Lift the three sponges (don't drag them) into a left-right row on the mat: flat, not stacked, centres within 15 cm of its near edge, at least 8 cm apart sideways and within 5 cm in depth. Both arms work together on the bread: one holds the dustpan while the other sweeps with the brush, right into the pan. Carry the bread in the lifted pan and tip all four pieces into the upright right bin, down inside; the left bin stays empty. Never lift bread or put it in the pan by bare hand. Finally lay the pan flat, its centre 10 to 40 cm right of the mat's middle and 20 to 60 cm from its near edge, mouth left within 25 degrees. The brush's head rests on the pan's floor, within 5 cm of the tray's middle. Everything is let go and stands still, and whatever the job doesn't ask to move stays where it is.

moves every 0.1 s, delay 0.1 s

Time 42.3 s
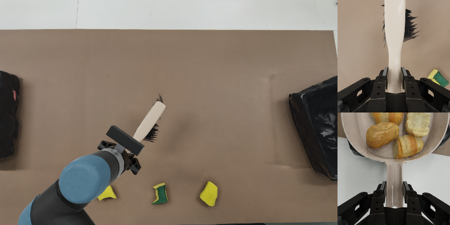C581 R723667277467594494483500598029 L470672245508599512583500444022

hold
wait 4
R499497500500500498490
R498494500501500497490
R493480499502500488490
R487466497504500480490
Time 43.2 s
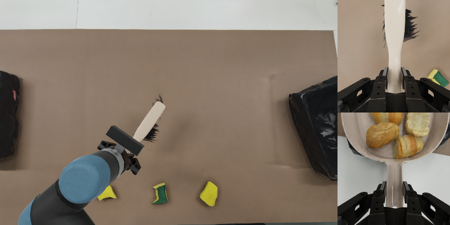C581 R723668277468595494482500598029 L470672245508599512583500444022

R478453495505500471490
R470443493506501464490
R461440491507501460490
R454439490508501458490
R446443488509501457490
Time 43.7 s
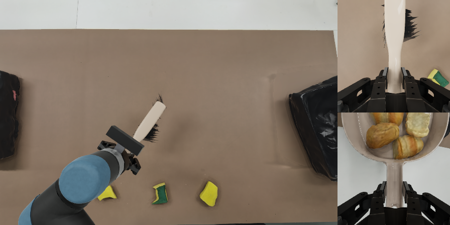C581 R717655276497600499482501598029 L470672245508599512583500444022

R440447487509501456490
R434453486509501456490
R430459485509501457490
R433467485508501461490
R437475485507501464490
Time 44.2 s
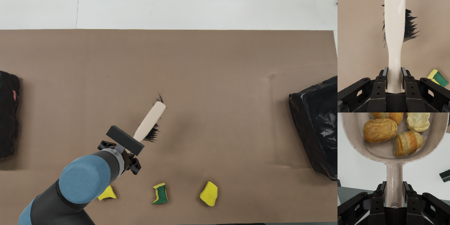C581 R700640274541591507482500598029 L470672245508599512583500444022

R451483488506501473490
R464489490504500481490
R477493493503500489490
R487496495502500494490
R493498497501500497490
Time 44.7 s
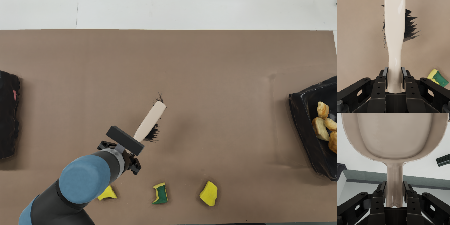C581 R686635271564576512482500598029 L470672245508599512583500444022

R496499497
R498499498
R498499498
R499499498
hold
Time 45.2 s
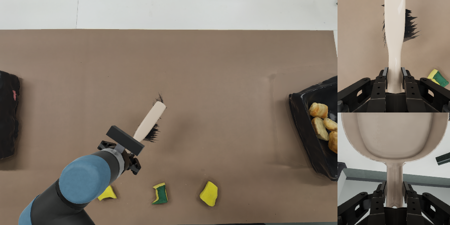C581 R685635270565575512482499598029 L470672245508599512583500444022

hold
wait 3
R507502502499500503490
R513503503499500507490
R525509506497501518490
R536515509495501528490
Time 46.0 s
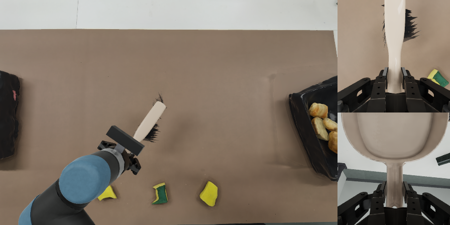C581 R686635270564576512482499598029 L470672245508599512583500444022

R526524511493501537490
R513532512493502543490
R491541511493503547490
R473548510493503549490
R456554508493504548490
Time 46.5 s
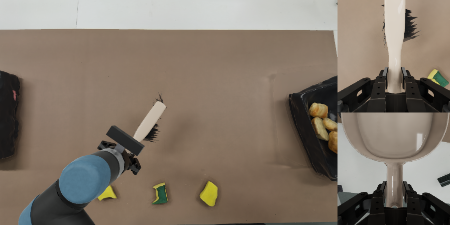C581 R691643273532595506484500599029 L470672245508599512583500444022

R445558506493504548490
R430552504494504541490
R419545502495504534490
R407531500497504523490
R398520499498504514490
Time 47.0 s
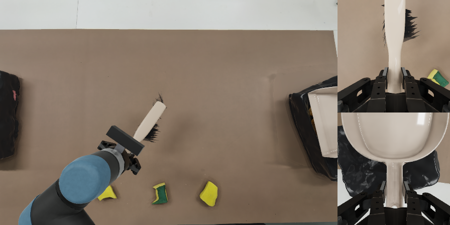C581 R674658275487599499487500599029 L470672245508599512583500444022

R391512498499504508490
R387506497499504504490
R385503497500504502490
R384501496500504501490
R383501496500504501490 L501501500
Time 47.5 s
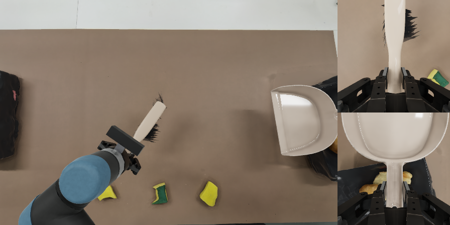C581 R641662274478597498492500600029 L470672245508599512583500444022

R383501496500504500490 L503501500
R383512496500504500490 L516504501
R383524496500504500490 L529507501
R384542495500503500490 L549511501
R384558495500503501490 L565514501
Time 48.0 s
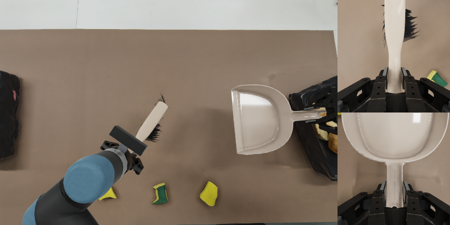C581 R606665273478597499496500600029 L473673245508599512583500444022

R392569495500503501490 L577517501
R400576495500503501490 L584519501
R421575496 L588520501
R441572497 L589521500
R462561497 L582519500
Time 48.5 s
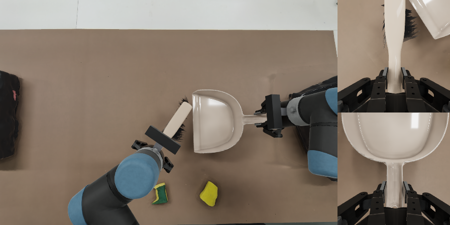C581 R576684272477597500499500600029 L495677245508599512583500444022

R478550498 L575518500
R488536498 L557514500
R493525499 L541510500
R496515499 L525507500
R498509499 L514504500
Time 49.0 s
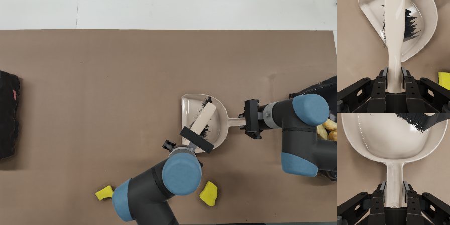C581 R569698271477597500500500600029 L515682245509599512583500444022

R498506500 L508503500
R499504500 L504502500
R499503500 L502502500
R499502500 L501502500
hold
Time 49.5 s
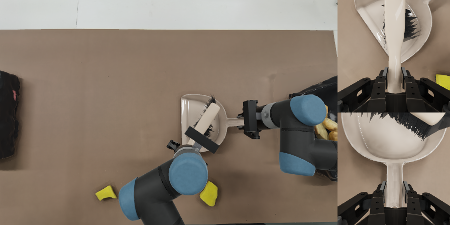C581 R568699271477597500500500600029 L517682245509599512583500444022

hold
hold
hold
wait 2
R500499500500500500531 L501501500501500499490
R500499500500500500531 L502503500
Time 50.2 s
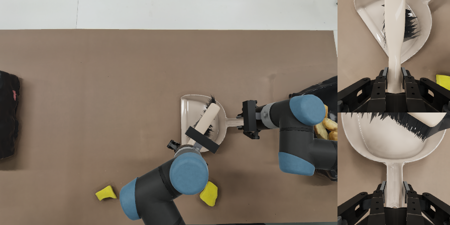C581 R568700271477597500500500600029 L517683245508599512583500444022

R500497500500500500531 L503513499
R500494500500500500531 L502525499
R500476501501500500522 L501536499
R500458501501500499508 L500545499
R502442494 L499546499
